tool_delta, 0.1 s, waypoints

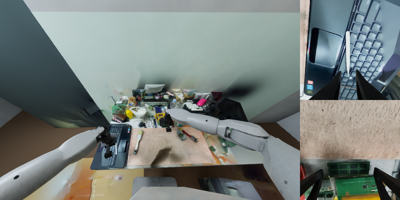R 156 785 401, 0 100 0, -100 0 -6, 82. L -282 703 200, 1 100 -1, -95 0 -31, 24. Base. Camera 801, 0 72 69, 100 0 0

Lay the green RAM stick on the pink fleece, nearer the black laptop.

R499500501500500500501 L500500500501501500501 B500500500
